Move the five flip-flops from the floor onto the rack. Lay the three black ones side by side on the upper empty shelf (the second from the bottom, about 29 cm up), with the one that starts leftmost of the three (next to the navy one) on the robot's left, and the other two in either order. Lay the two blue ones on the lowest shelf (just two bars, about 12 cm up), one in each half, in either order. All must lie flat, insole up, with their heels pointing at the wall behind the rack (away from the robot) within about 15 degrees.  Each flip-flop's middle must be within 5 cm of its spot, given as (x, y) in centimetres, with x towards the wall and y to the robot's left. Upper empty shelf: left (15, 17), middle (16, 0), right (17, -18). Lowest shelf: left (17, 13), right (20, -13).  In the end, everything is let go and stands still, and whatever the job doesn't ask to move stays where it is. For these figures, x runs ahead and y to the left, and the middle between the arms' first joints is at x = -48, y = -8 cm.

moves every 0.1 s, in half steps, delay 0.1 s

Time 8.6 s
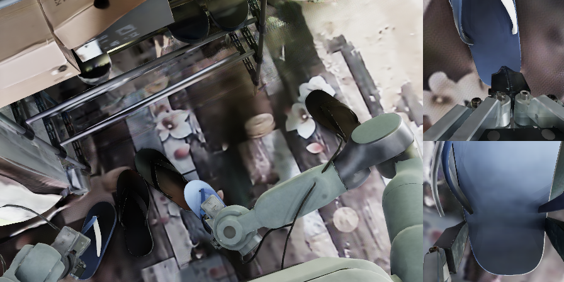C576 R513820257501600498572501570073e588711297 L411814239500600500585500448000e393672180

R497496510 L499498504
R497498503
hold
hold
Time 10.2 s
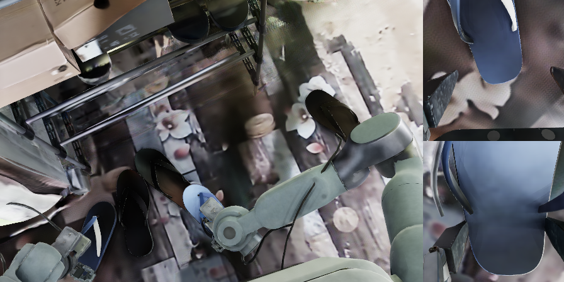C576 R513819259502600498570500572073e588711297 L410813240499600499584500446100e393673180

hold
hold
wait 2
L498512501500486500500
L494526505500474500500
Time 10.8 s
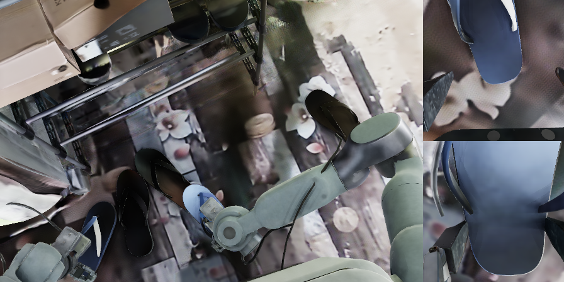C576 R513819259502600498570500572073e588711297 L410814240500600499585500448101e393673180

L493548502500476500500
L492558500500482500500
L494552498500486500500
L495542494500492500500
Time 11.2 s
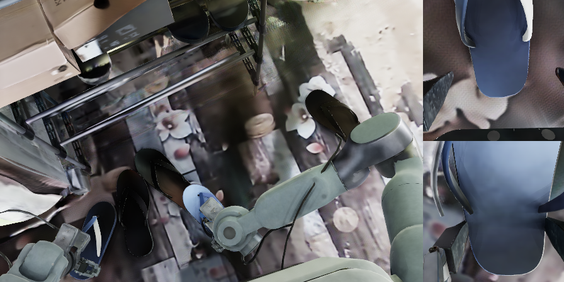C576 R513819259502600498570500572073e588711297 L410824241500600499593500462101e394680183

L496534499
L497530497
L499526496
L502522494e499506516
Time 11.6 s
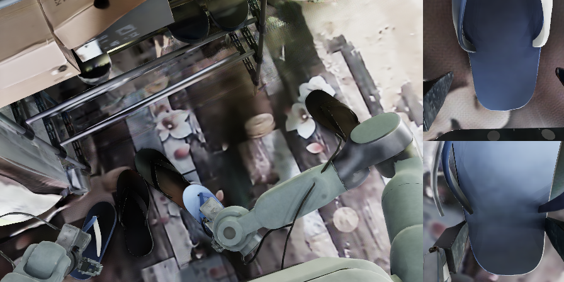C576 R513819259502600498570500572073e588711297 L409830241500600500593500464101e395685185

L502516494e497502518
L498512499
L497512503
L499514502
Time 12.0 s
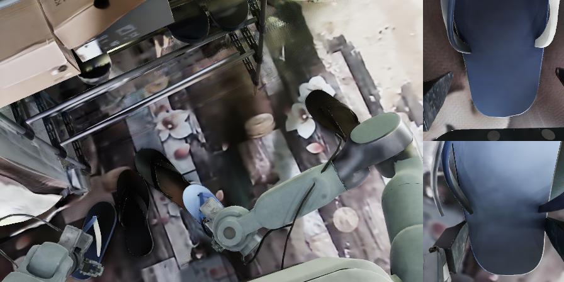C576 R513819259502600498570500572073e588711297 L409833240500600500593500464101e396686186

L500512500
L500508500
Le497496510
Le495494509
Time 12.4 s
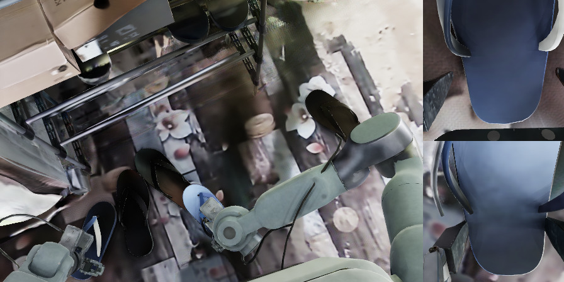C576 R513819259502600498570500572073e588711297 L409835240500600500593500464101e396687187

hold
hold
hold
hold
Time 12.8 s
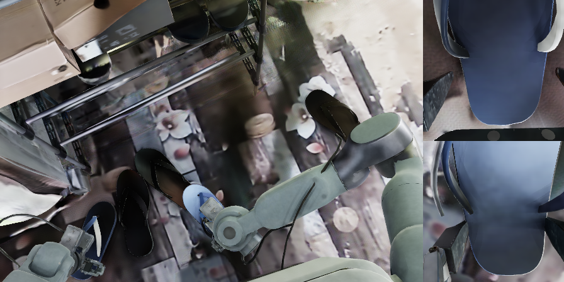C576 R513819259502600498570500572073e588711297 L409835240500600500593500464101e396687188

hold
hold
L500500500500500500460
L500500500500500500460
L500500500500500500460
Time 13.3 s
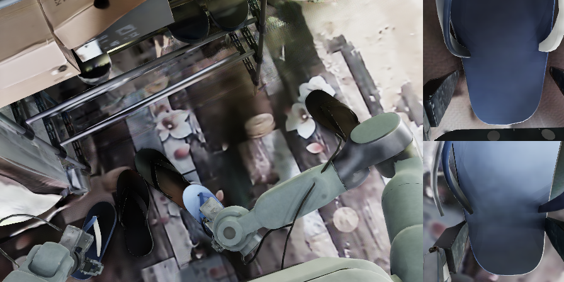C576 R513819259502600498570500572073e588711297 L409835241500600500593500464082e396686188

L500500500500500500460
L500500500500500500460
L500500500500500500460
L500500500500500500460
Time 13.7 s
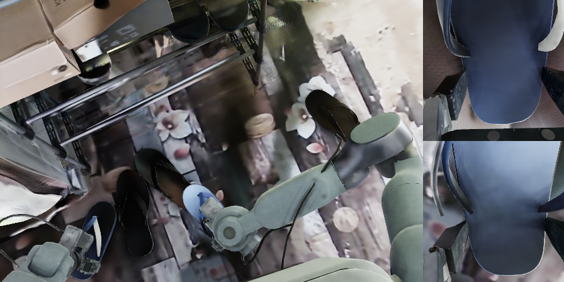C576 R513819259502600498570500572073e588711298 L409834241500600500593500464070e395685188

R501500504499488502490 L500470500
R500500508501476502490 L500440500
R502502507502480501490 L503446505
R502502513500478500490 L508444515502506501490
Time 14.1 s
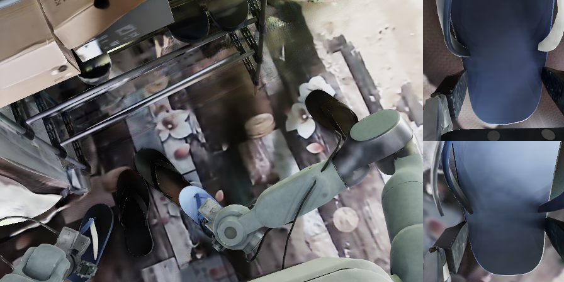C576 R513819260501600499561500579073e587709300 L408827239499600500593500464070e394680186

R498502522500472500490 L507434511500510500490
R500502527502480501490e476464532 L502444515502508499490
R499502531502478501490e468454538 L503458520502520499490
R500502544501468498490 L503464520500534500490
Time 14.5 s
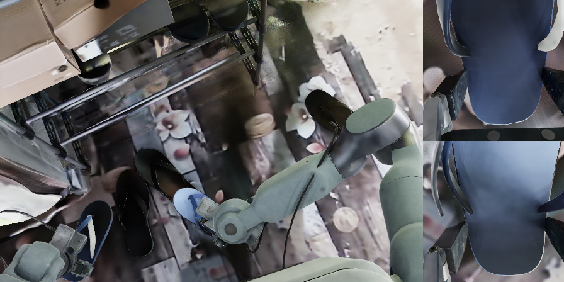C576 R512819263500600499548501588073e584704304 L409818240500600499591500458070e392674184

R498502556502466499490 L501474523500538500490
R498502556502468501490 L501486523501538498490
R500504550500466500490e456434537 L502494521501538498490
R499502552501466498490e442426539 L499496523502536501490
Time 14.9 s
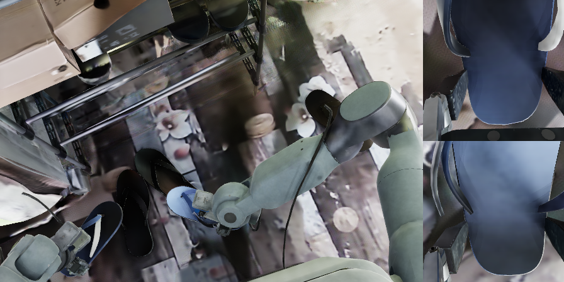C576 R511819272499600499524501597073e579695310 L408813244500600499575500434070e391672185

R500500563504466499490 L499498523502536501490
R503504559502466499490 L500498521500538500490
R504504551501466498490e449440518 L500498521500538500490
R499502554502468499490e437432517 L499498523501536498490
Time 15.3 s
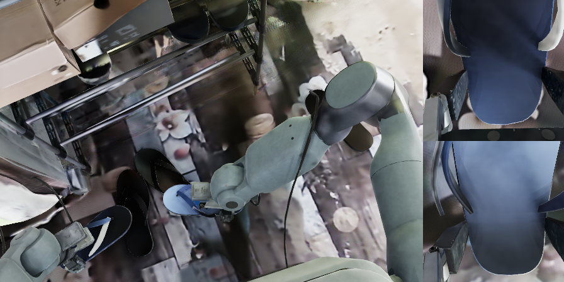C576 R510819283499600498495502600073e569682316 L408813248499600500551500414070e391673188

R501500561502466499490 L498500522501536498490
R501502559502466499490 L496500522500538500490
R499502558502466499460 L498498520500538500490
R499502554502466499460e458462500 L499498523500538500490
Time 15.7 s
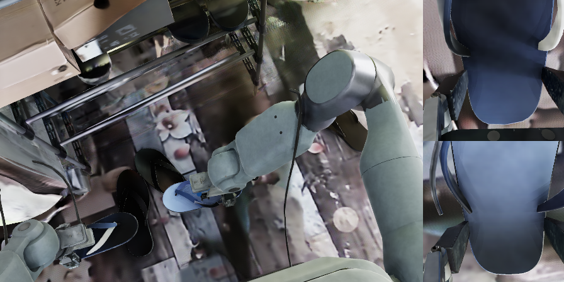C576 R509819292500600499473500596072e560672317 L408813251500600499529500404070e391674190

R500500556502468499460 L498498522502536501490
R500500556500468500490 L499498523502536501490
R499500558500468500490 L499498518500538500490
R499502560502466499490e498494499 L499498523500538500490
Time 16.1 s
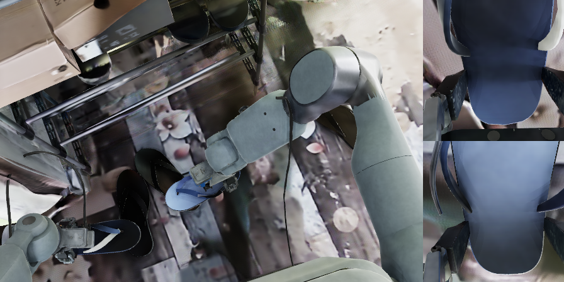C576 R508819303499600499446501584072e552666317 L407813255500600500497500400070e391674193

R497502558502466499490e510504503 L496498522500536500490
R497502551500470500490 L498498522500538500490
R498502549500468500490 L496500520500538500490
R499500554502468501490e510508501 L498500520500536500490
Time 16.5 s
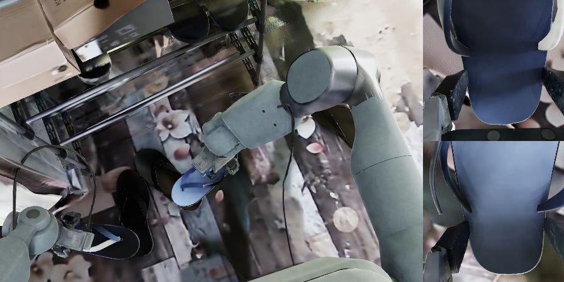C576 R507820313500600499426500567071e552665317 L407813259500600500469500405070e391675196

R497500558502468501490e522516504 L496504520502536501490
R500504550500470500490 L498506520502538501490
R499504546500468500460 L500512515500538500490
R500504548501468498460e513520500 L500516515500536500490e505520510
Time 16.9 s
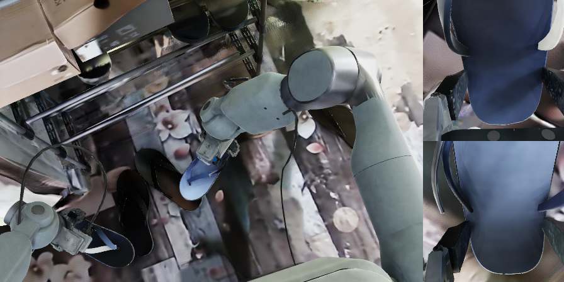C576 R505820322499600500411499546070e552667317 L407815262500600500444500417070e391677199

R501510546501468498460e523532501 L497524512500536500490e507524511
R499520533499470502490 L500532508500536500490
R501530517500468500490 L499540504500538500490
R503538511501466498490e505546489 L501546498500538500490
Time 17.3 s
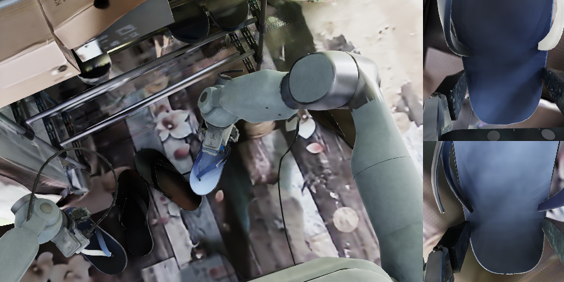C576 R505822329499600500403499526070e553671316 L407820264500600501426500433070e392680201

R503540505498470499490e515554490 L499544496499532502490
R506538500498478499490 L499538496498528501490
R507530504500482500490 L501530498498522499490
R502518501500490500490e516528494 L498516499500512500490
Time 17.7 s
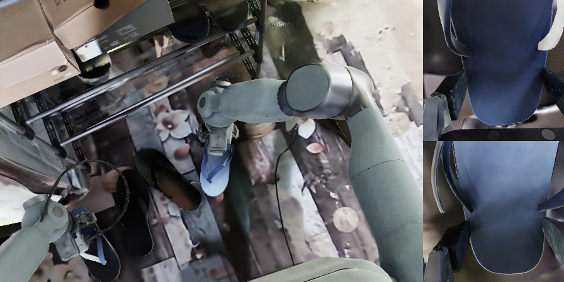C576 R504829330499600500400499502070e554679314 L407829264500600500411500454070e394685206

R506514500501492498490e525532495 L498512499500510500490
R505516497498492499490 L500514500500512500490
R505516497498492499490 L500516500500512500490
R504516501500492500490 L500514500500512500490
